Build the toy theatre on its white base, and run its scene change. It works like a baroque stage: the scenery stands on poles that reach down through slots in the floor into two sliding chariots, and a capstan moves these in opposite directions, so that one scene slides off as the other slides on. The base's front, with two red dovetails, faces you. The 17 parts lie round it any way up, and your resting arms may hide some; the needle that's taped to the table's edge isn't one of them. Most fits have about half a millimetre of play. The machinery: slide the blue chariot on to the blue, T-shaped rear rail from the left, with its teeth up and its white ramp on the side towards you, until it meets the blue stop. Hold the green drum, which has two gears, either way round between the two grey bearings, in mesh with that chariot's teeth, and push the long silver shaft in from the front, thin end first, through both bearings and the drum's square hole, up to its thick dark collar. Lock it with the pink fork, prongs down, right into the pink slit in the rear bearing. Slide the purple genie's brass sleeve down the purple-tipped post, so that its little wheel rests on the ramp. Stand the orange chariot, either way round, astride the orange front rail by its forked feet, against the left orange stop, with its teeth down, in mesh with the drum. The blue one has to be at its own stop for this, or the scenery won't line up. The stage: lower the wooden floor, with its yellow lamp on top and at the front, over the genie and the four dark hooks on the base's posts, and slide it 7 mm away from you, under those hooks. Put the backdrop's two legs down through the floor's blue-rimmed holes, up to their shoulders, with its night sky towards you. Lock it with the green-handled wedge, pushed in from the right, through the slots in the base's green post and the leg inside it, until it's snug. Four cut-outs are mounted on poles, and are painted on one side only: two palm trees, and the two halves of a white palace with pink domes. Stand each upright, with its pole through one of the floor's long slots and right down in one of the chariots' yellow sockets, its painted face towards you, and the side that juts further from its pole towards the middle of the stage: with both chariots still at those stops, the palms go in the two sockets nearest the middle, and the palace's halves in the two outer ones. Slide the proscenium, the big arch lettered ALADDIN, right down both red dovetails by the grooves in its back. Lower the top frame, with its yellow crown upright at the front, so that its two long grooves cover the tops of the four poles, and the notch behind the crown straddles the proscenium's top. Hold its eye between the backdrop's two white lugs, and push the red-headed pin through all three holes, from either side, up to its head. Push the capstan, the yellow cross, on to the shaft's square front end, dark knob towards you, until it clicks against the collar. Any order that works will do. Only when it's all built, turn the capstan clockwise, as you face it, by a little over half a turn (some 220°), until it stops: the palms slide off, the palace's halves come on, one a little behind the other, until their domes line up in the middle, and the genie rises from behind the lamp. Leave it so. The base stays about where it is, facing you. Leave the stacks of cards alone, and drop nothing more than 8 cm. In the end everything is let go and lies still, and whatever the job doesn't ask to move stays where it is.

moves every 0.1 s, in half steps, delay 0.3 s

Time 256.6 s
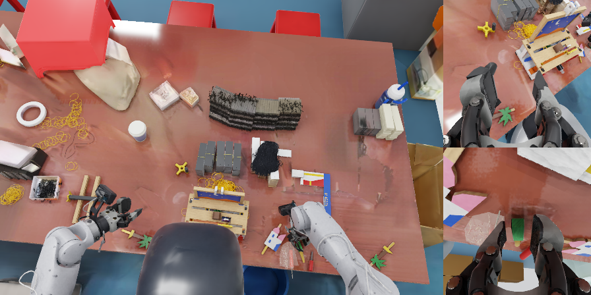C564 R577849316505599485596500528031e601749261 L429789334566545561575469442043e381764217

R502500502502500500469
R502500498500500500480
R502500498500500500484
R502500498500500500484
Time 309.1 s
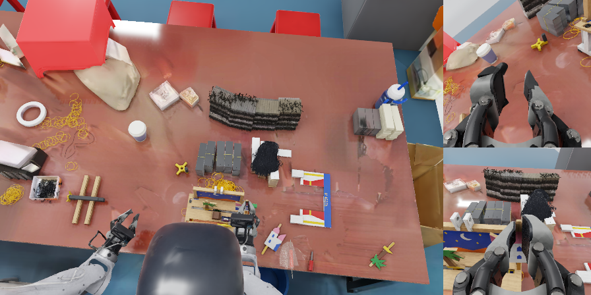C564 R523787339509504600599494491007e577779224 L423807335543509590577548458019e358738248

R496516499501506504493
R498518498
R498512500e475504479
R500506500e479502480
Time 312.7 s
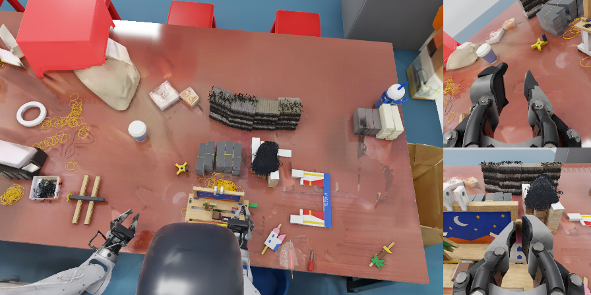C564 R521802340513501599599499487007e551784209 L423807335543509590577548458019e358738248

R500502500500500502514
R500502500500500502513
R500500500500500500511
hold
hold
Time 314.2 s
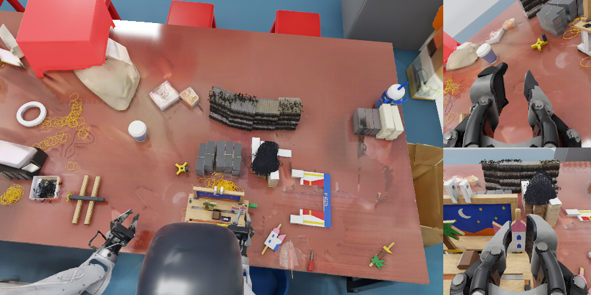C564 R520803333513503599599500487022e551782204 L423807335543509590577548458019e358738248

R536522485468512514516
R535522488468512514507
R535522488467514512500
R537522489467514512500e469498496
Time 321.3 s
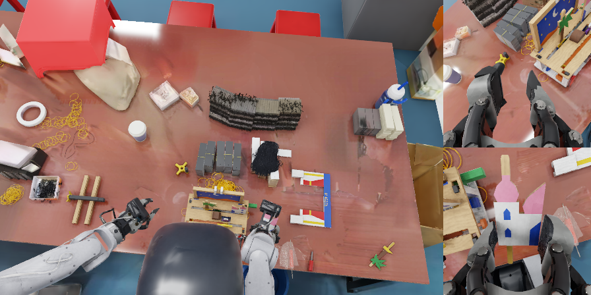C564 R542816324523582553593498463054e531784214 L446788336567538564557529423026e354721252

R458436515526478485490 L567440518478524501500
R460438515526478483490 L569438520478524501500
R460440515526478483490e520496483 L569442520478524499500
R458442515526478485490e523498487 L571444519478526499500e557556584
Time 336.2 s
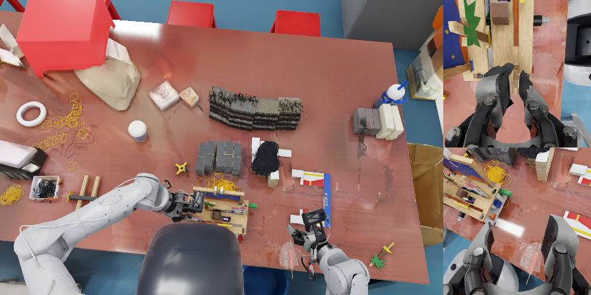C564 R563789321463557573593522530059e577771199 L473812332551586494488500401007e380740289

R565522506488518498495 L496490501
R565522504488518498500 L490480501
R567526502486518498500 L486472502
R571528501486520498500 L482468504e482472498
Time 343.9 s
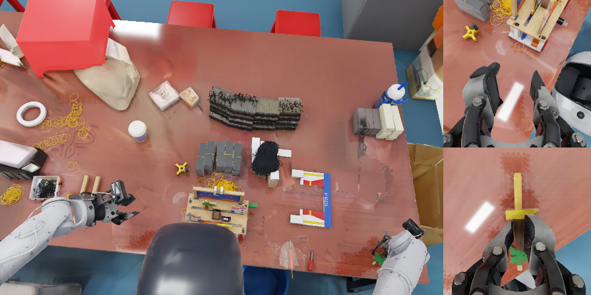C564 R662842308519597516561501421012e600762239 L429790334574560530538499408036e353712251

R438496566525494509490e490512487
R428492572530494512490e490512487
R417488575532496516490e488514483
R409484574533496518490e488514481
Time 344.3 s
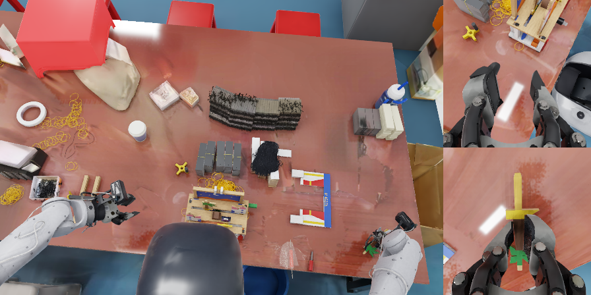C564 R653841320514594533563517424012e598763237 L429790334574560530538499408036e353712251

R400476573535498520490e487514479
R394470570537500522490e485516476
R389464562536502526490e485516476
R386458555534504530490e485514476
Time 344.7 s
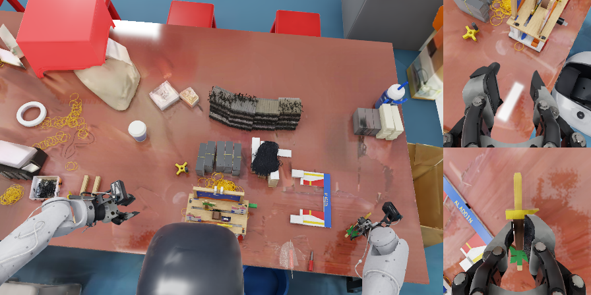C564 R636837336503584554561542433012e596766234 L429790334574560530538499408036e353712251

R387452549533508534490e485514474
R390450540531510536490e482514472
R393450530527512539490e482514472
R400448519525514541490e482512470
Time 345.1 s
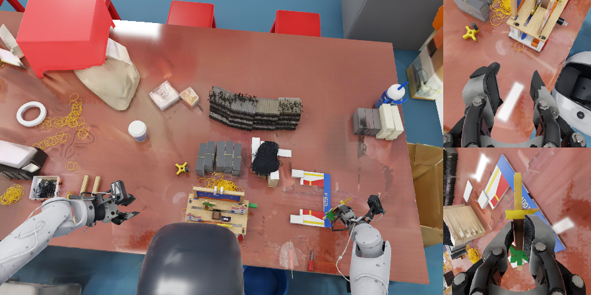C564 R615828349490566575547569445012e594768229 L429790334574560530538499408036e353712251

R405450510522516546490e482510468
R412454503516516546490e482510468
R417458496510516547490e482508470
R422462490506518548490e482508468
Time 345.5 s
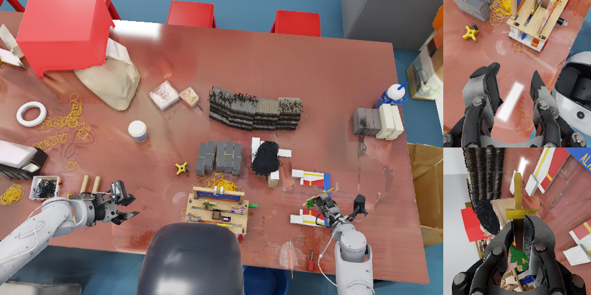C564 R595816355483545588518589458012e590771223 L429790334574560530538499408036e353712251

R427470483502518548490e482506468
R429478477498516549490e482506468
R434482474496514547490e482504470
R436486472492514545490e482502470
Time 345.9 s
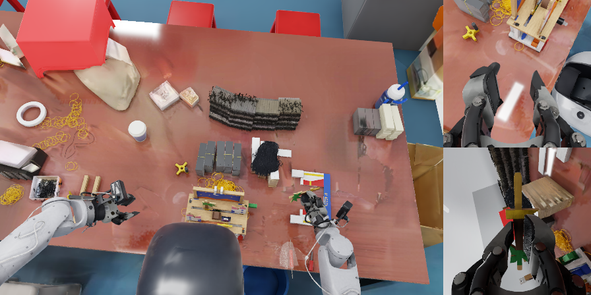C564 R580808355482533593481591464012e587772218 L429790334574560530538499408036e353712251

R440490469489512544490e484502472
R440494469489510542490e485500474
R444498469487508538490e485500476
R444498469486506534490e487500477
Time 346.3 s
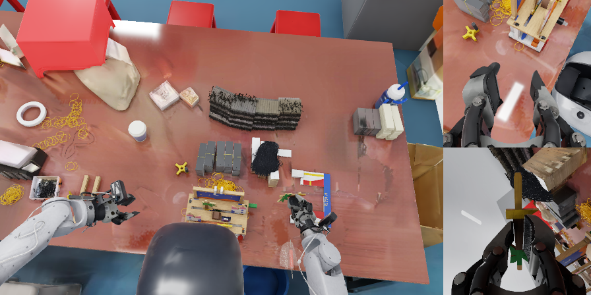C564 R568804350482531593448578464012e584773212 L429790334574560530538499408036e353712251

R448496470486506530490e489498479
R454498472487504526490e490498481
R461496475489502524490e490498485
R469500480490502517490e492500487
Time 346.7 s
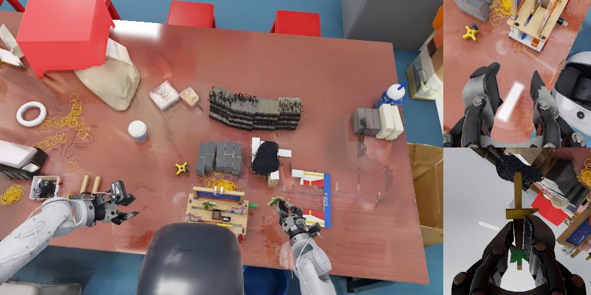C564 R557804343479535591428557462012e581773207 L429790334574560530538499408036e353712251

R476498485494500513490e495500493
R485498492497500508490e497500494
R494500497e498500498
hold
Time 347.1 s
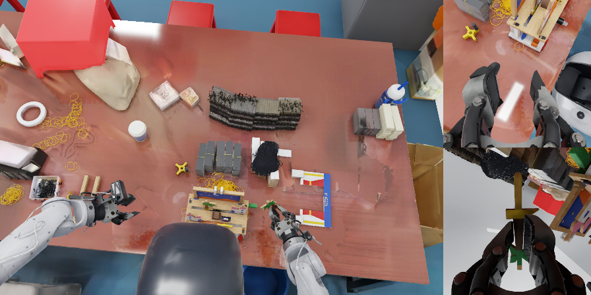C564 R550804339475538589419543459012e580773204 L429790334574560530538499408036e353712251

hold
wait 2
L514494500500500498490
L528488500500500498490
L554480499499500494494
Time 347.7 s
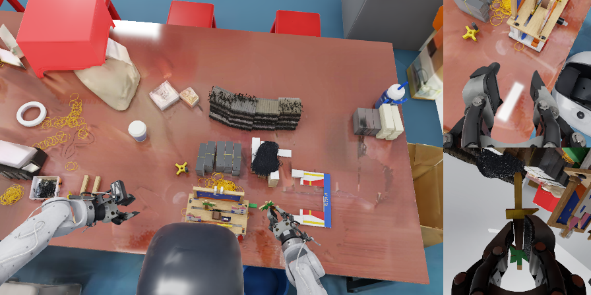C564 R548803338474538589419541459012e579773204 L429790334574560530538499408036e353713251

L571476501501500492500
L566478498501502494500
L566480498501502494500
L573482501499500492500
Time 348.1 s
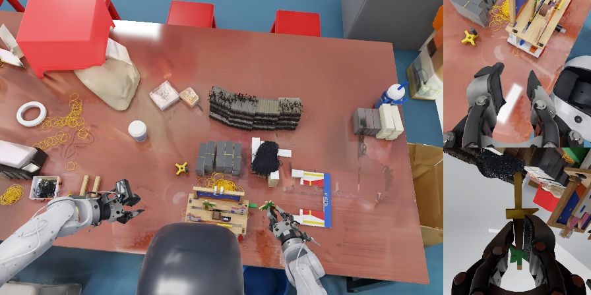C564 R548803338474538589418541459012e579773204 L435788334575558531540498408027e353714253

L580482498499502492500
L578482498501502492500
L578482498501502492500
L578484498499502492500
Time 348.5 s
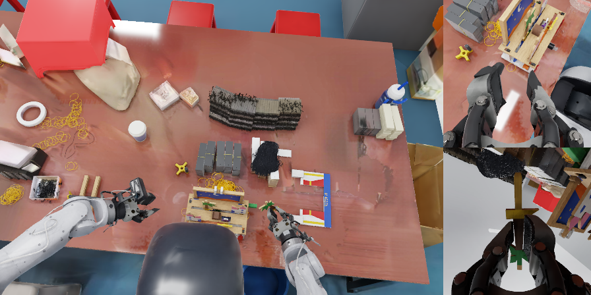C564 R548803338474538589418541459012e579773204 L448785334577555531540496408027e354718257

L580486498499502492500
L580488498499502492500
L578488496499502492500
L578490496501502492500e530552530
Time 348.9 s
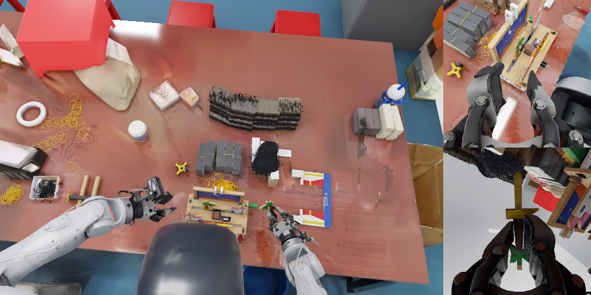C564 R548803338474538589418541459012e579773204 L463782335580552531540494408027e357724264

L578494496499502492500e534556530
L578496496499502492500
L576498498499500492500
L576500498499500492500
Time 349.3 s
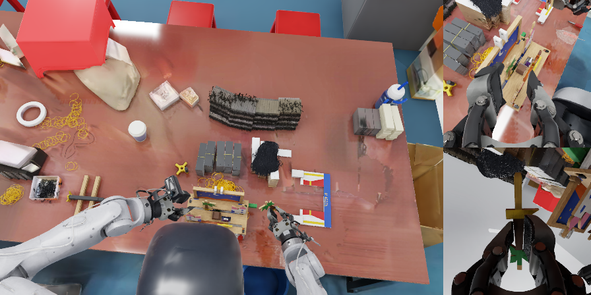C564 R548803338474538589418541459012e579773204 L478781335582548531539492408027e363732271

L576502496499502492500
L576504498499502494500
L576504498499500494500
L576504498499500492500
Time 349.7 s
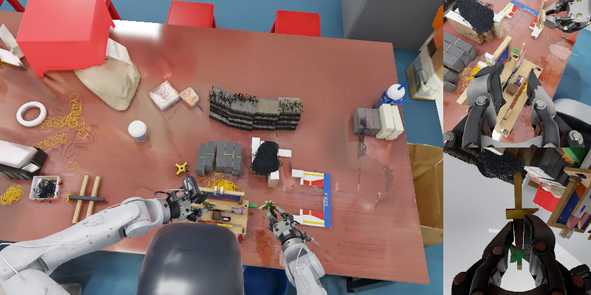C564 R548803338474538589418541459012e579773204 L493780335585543531539490408027e371742278

L574506499499502492500e557546519
L574508499499502494500e560546515
L572510499499500494500
L546506498
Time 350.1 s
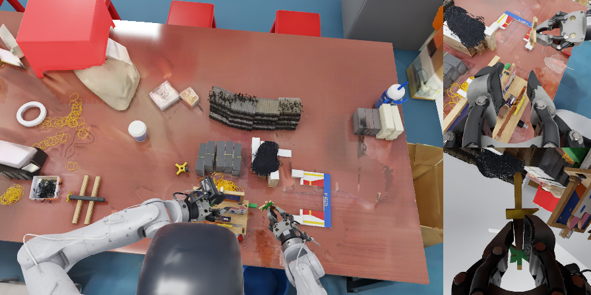C564 R548803338474538589418541459012e579773204 L507781335586540531538488408027e380748283

L538508497499500496500
L538510501
L542510497498500496500
L534508498
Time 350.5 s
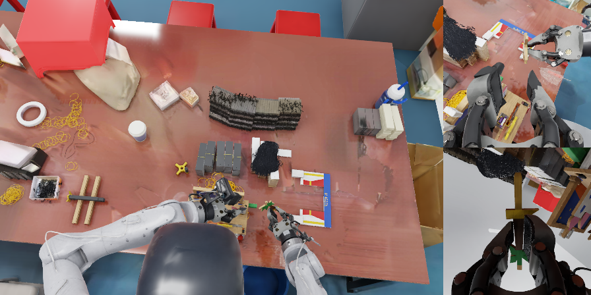C564 R548803338474538589418541459012e579773204 L519782335588536530537486408027e390755286

L528506498499500496500
L520506499
L516506498
L514506498
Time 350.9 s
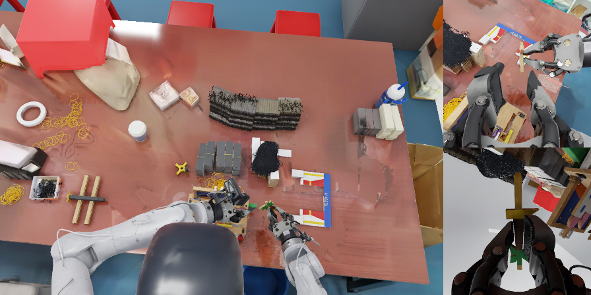C564 R548803338474538589418541459012e579773204 L527784335589534531538485409027e397758287

L514504498
L514504500
L516504498500500498500
L512502500
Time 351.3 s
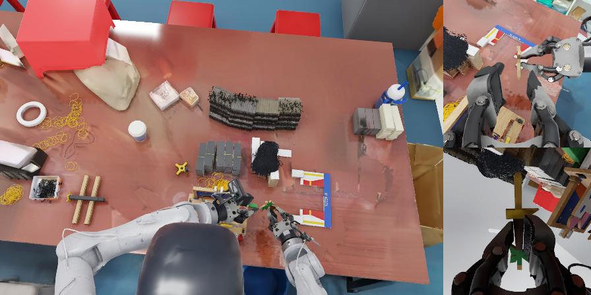C564 R548803338474538589418541459012e579773204 L530785335589533531537484409027e399759288

L504502499
hold
hold
hold
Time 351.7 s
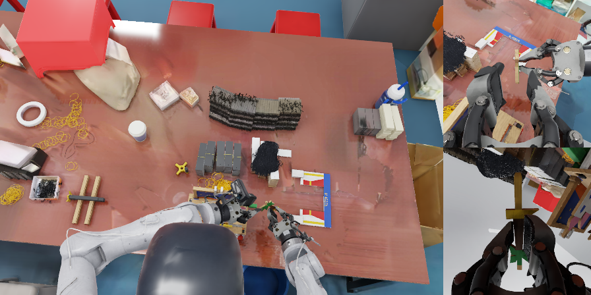C564 R548803338474538589418541459012e579773204 L532786335589533531537484409027e402760288

L517506504
L531510508
L529508506
L523506507
L519506510
L519504508
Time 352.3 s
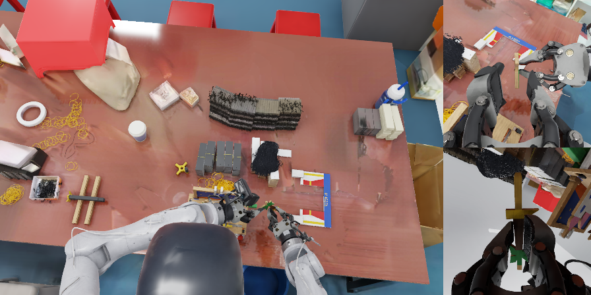C564 R548803338474538589418541459012e579773204 L536787336589533531538484409027e405761289

L513502504
L510502503
L513502504
L515502504
